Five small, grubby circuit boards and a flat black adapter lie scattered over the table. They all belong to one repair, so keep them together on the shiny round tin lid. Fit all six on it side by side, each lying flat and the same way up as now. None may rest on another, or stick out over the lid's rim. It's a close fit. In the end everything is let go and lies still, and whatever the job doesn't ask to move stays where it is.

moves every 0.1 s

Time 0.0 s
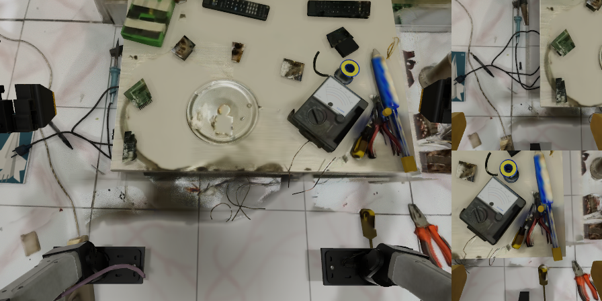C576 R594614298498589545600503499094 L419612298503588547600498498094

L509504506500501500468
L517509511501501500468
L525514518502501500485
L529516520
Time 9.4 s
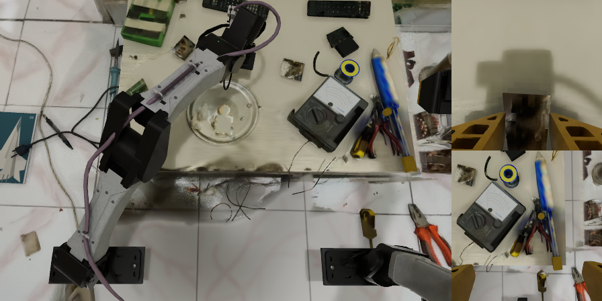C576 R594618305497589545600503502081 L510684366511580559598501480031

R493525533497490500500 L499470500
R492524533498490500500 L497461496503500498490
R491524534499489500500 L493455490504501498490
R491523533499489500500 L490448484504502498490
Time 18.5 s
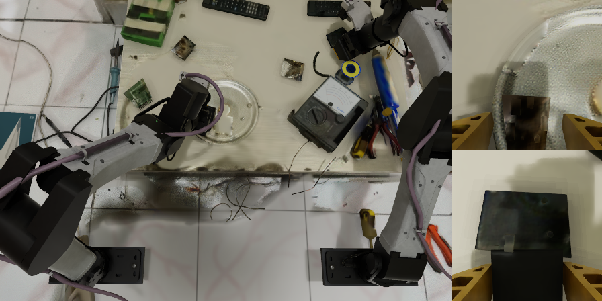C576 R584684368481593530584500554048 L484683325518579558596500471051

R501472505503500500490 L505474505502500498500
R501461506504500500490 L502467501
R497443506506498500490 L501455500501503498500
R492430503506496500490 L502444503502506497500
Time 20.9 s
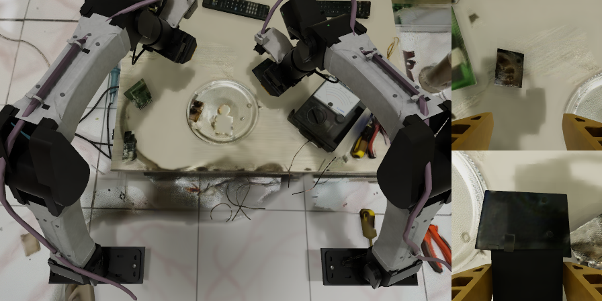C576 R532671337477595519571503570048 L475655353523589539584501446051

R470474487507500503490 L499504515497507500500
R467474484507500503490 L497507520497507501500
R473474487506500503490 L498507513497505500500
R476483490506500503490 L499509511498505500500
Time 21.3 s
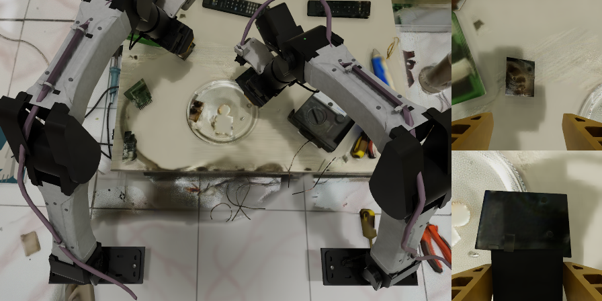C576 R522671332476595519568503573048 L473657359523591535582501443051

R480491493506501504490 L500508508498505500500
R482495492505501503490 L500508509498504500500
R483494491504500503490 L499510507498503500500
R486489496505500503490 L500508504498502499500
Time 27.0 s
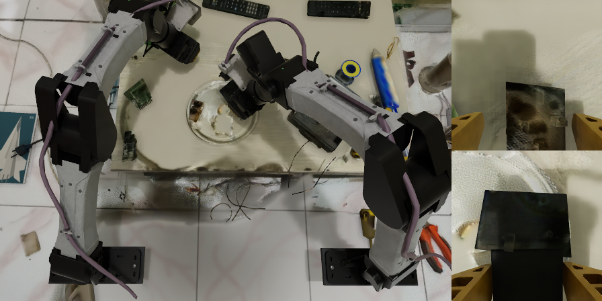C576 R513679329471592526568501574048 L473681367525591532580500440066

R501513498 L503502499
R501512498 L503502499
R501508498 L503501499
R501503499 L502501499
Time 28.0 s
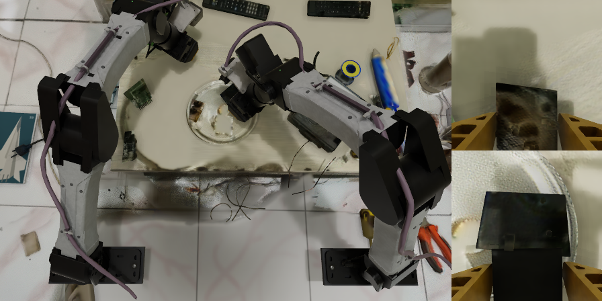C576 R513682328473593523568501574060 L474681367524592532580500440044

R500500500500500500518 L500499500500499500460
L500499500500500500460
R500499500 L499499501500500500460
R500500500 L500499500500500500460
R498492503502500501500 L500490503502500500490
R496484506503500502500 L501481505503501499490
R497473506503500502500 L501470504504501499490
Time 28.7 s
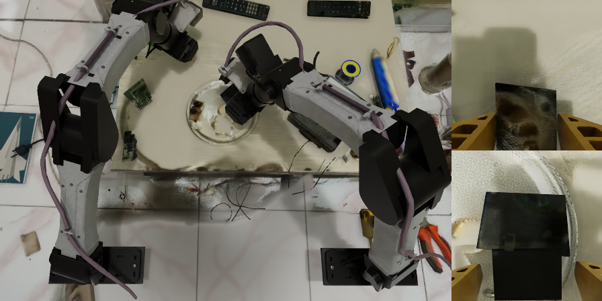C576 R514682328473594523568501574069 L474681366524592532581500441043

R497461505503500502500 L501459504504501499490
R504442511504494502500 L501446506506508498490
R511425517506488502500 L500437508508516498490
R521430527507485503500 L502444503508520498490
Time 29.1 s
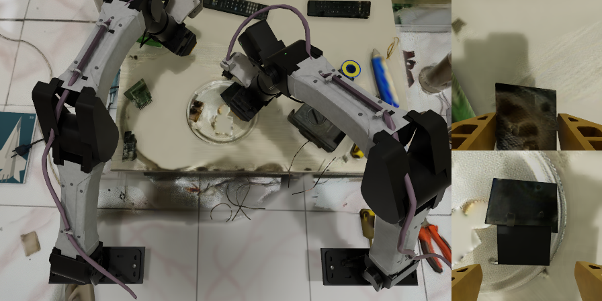C576 R516676327477596516564502576069 L474672365524593529578500437043

R528443532508485504500 L505458498507522497490
R531459529507484503500 L502471493504521498490
R519473519505487503500 L501476496504516498490
R518481518504486502500 L503478494505516497490
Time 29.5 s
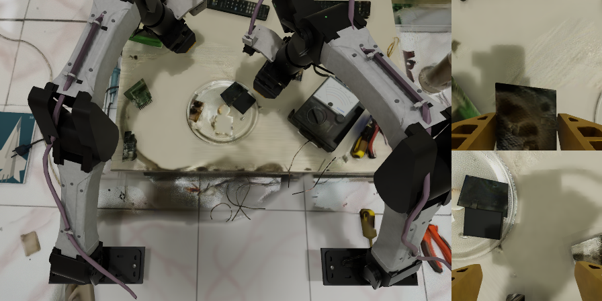C576 R528662336474595518554499584069 L476664362530592526564501423043

R522487518501486501500 L505482487503517497490
R531490523500485500500 L506483479502519498490
R523492520501489501500 L505476484504515497490
R522495520502487501500 L507470481505516496490
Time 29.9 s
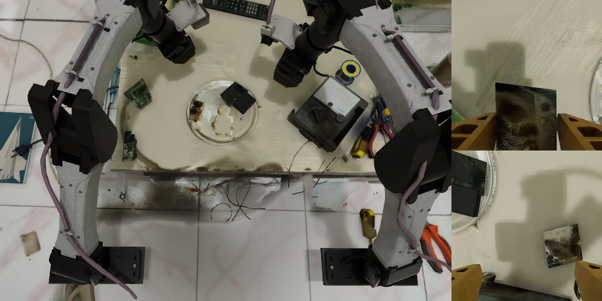C576 R538660341474596513544500590069 L477669357531593517553498415043

R523497520501486501500 L508467479506518496490
R527499523501485501500 L510469477506519496490
R523514521502489501500 L512472473506523495490
R513526517502493502500 L515475467505526495490
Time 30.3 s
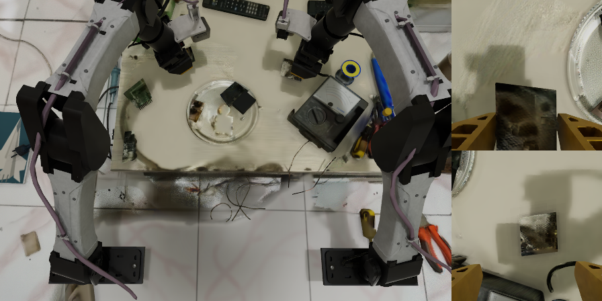C576 R546663348474596511534499594069 L477669349533594510539496408043

R503522508501495502500 L514474475505521495490
R499517498497497502500 L514472474506522494490
R499510497497498502500 L513472469506525494490
R499505499498499503500 L514472463505528494490
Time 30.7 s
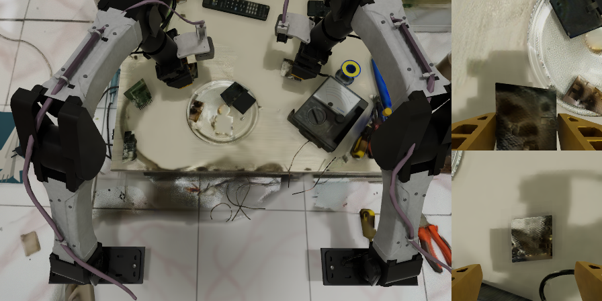C576 R547666349473596511531498595069 L479669340535594502519495402043

R499504499498500502500 L517471461506530494490
R500504499 L517472459505530494490
R500504499 L516474459505530494490
R500504500 L515475459505530493490
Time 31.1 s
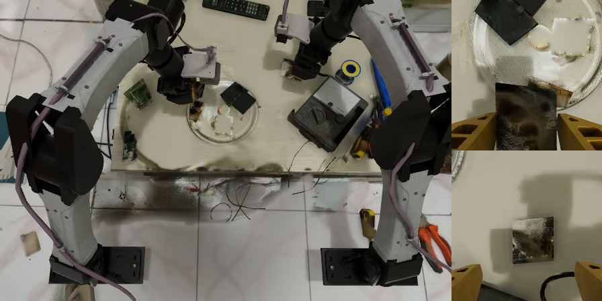C576 R546667349472596510531499595069 L483668327535593492491495401043

R501502500 L514476459504530493490
L514481460504530493490
L515485463504529493490
R500497500 L512485474504522493490
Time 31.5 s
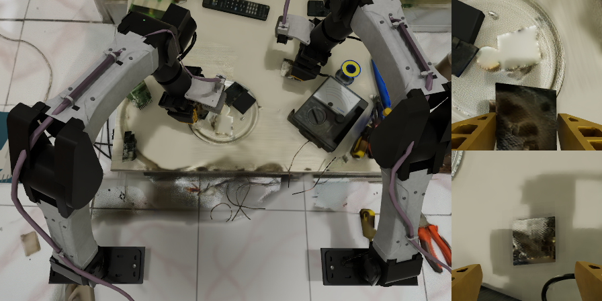C576 R546668349472595509531500595069 L487669315532593482464495407043

R500497500 L510490483504519493490
R500498501 L508494488503517493490
R500498501 L509497490503517493490
R500498501 L509498491502515494490
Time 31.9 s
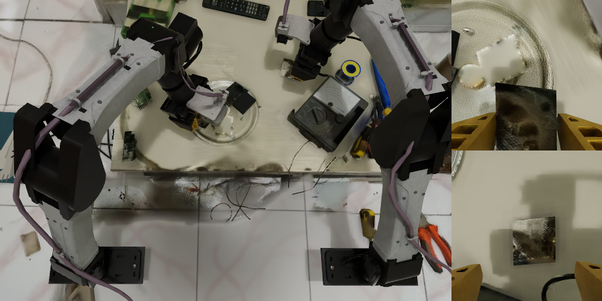C576 R546668349472595509531500595069 L488671312531593479450496413043

R500498501 L508500492501512494490
R500498501 L507502494500509495490
R500498501 L507504495500508495490
R499498501 L508504495499507496490
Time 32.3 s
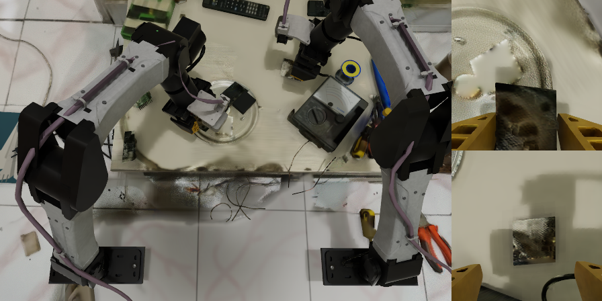C576 R546668349472595509531500595069 L489673311530593477444498417043

R500498501 L507504495499506496490
R500498501 L507504495499506496490
L506502496499505496490
L506499496499504496490
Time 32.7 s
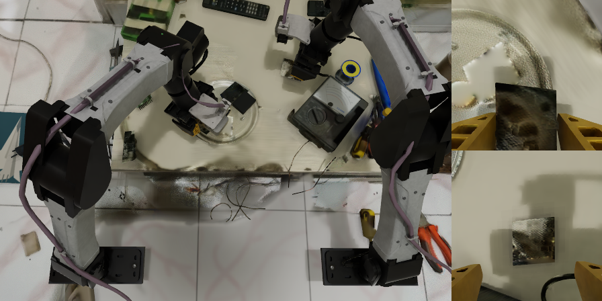C576 R546668349472595509531500595069 L489675310529593476441497420043

L505497497499503496490
L505496497500502496490
L505496497500502496490
L505495497499502496490
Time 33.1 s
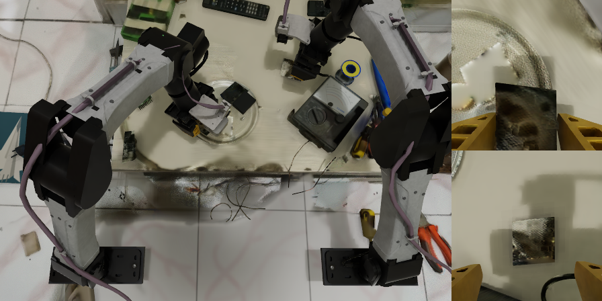C576 R546668349472595509531500595069 L489676310529592475440497420043

L505494498500502496490
L505494499500501497490
L503495500
L502495501
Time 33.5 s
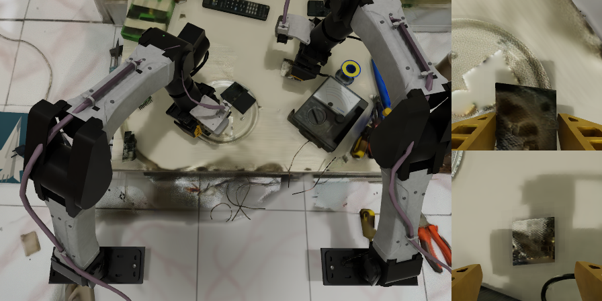C576 R546668349472595509531500595069 L490675309531591474439498421043

L501496502
L501496503
L501496503
L501496503
L501496503
L500497502
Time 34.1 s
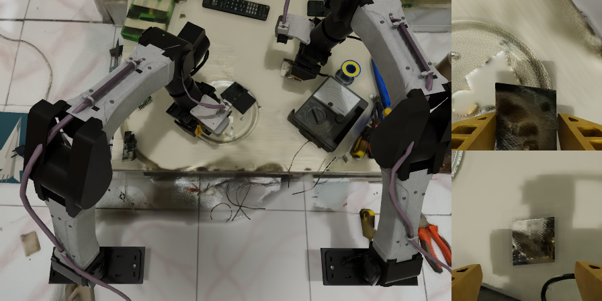C576 R546668349472595509531500595069 L491675310532591475439499421043

L500498501
hold
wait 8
R499507501500500500515
R498516502500499500515
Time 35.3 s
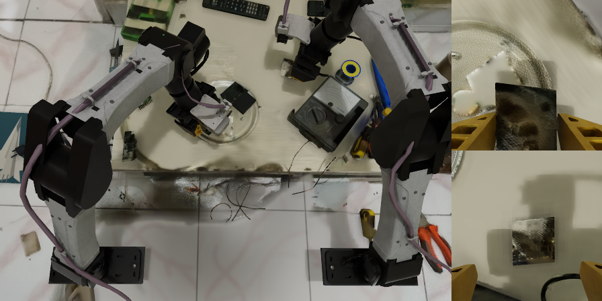C576 R546668350471595510531499595080 L491675310532591475439499421043

R497525502500499500507 L500502500
R498534498 L501506499500501500490
R499532493495499499500 L500506498
R498530493495499499500 L500509497
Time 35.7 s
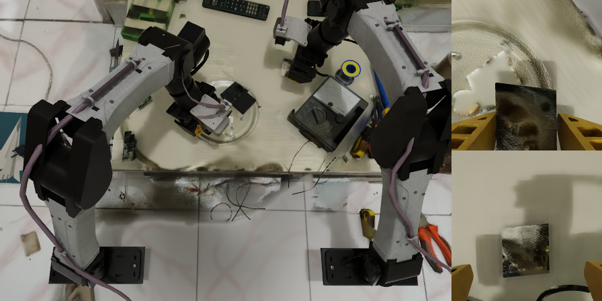C576 R546672352471595513531497595084 L491675310532591475439500421043

R498530495496499499500 L500512497
R498534494495499499500 L499513496
R498534493494499498500 L498515494497502501490
R498532492494499498500 L497515492497502502490
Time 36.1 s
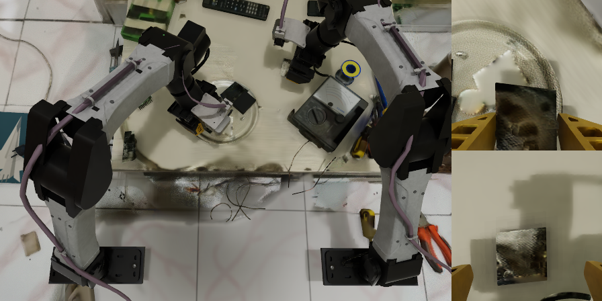C576 R546675353471595514531496595084 L492675311533592477439502421043

R499532492494499498500 L497516492497502502490
R499531493495499498500 L497518492497502502490
R499532493495499498500 L496518492496502502490
R500533492494499498500 L496518492496502502490
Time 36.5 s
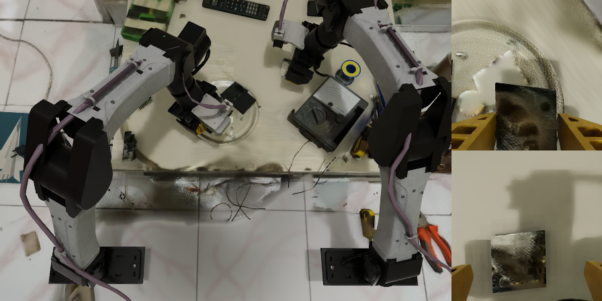C576 R546677353471595514531496595084 L492676311533592477439502421043

R500531491494499498500 L496518492496502502490
R500528491494499498500 L496518492496502502490
R500525491495499499500 L496518492496502502490
R500524491495499499500 L496518492496501502490
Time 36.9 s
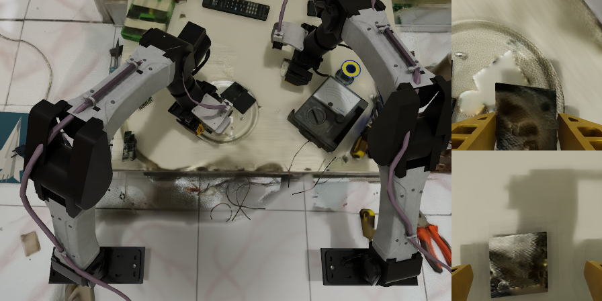C576 R546679353471595513531496595084 L492676311533592477438502421043

R499524490495499499500 L496518492496501502490
R499522491495499499500 L496514493496501502490
R499518493495499499500 L498511496497501502490
R500512496497499499500 L499508497
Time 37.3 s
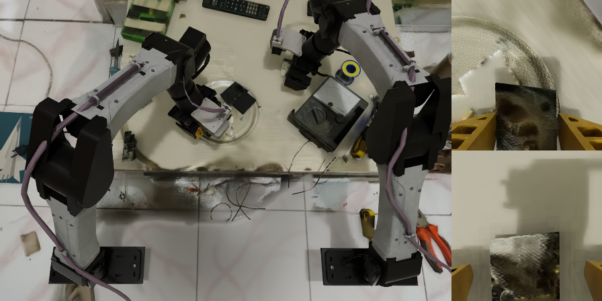C576 R546684352471595510531499595084 L491679309532591474438500422043

R500505497 L499506498
L500502499
hold
R499498500
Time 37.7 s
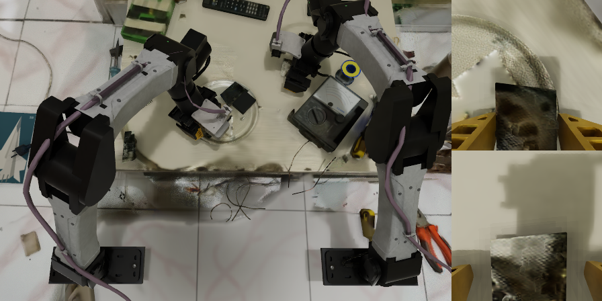C576 R546685351472596509530500595084 L491680309531591474437499422043

R499498500
R499498500
R499498500
R499498500
R499498500
R500498500
R500498500
R500498500
R500498500
R500498500
R500498500
hold
R500498500
R500498500500500500460 L500499501501500499523
R500498501500500500460 L500499501501500499523
R500498501501501500460 L500499500500500500520
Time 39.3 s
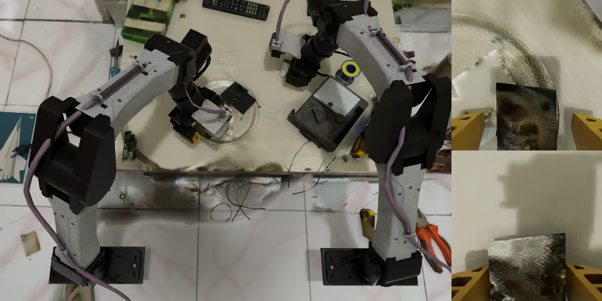C576 R546685351472596508530501595050 L491680309531591473437498422065

R499497502501500500460
R500498501501500500460
R500497501501500500460
R499490504502500501490 L501492502501500499500
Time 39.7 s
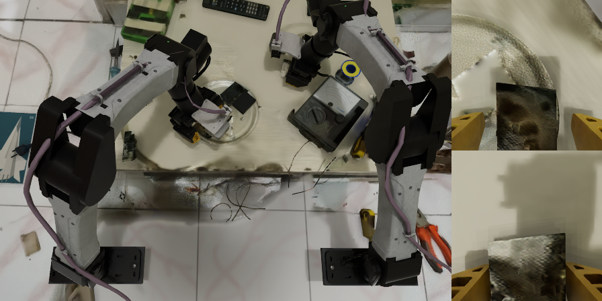C576 R546685351472596508530501595049 L491680309531591473437498422065

R499483506504500501490 L502486505502500499500
R499472506504500501490 L503475506503500498500
R499461506504500501490 L502467503
R498453509506507502490 L499463502502495498500
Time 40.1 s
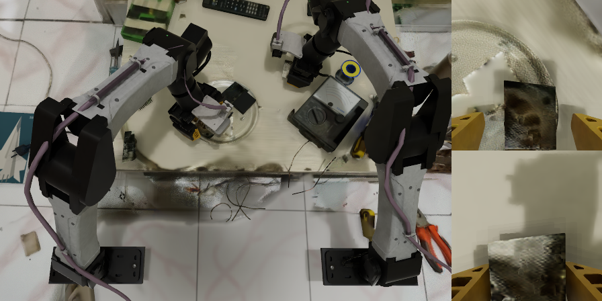C576 R546682349473596506530503595049 L491676310531591473437498422065

R497451512508515502490 L498459504503489498500
R497456508506522502490 L496457505503485498500
R496461504503525502490 L494456505503482498500
R494470499501527502490 L490461504502480498500
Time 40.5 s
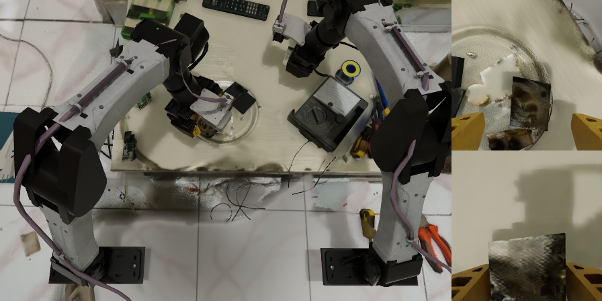C576 R545670351474595515546499589049 L491666310534592479446501416065

R493478494500529502490 L485465504500479498500
R491486489499529502490 L478472504499479499500
R489489487499530502490 L473480502498479499500
R488493486499530501490 L470485500497479499500
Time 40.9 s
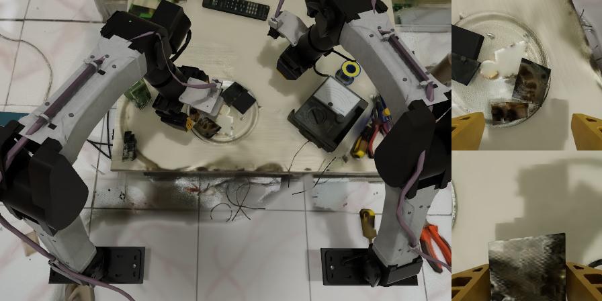C576 R541667346478596520567500574049 L485659312537592486463501407065

R488496485499531501490 L470487500497479499500
R488496486500531501490 L471487502498480499500
R489494486501531501490 L471488502498480499500
R490493488501531501490 L470489503499480499500
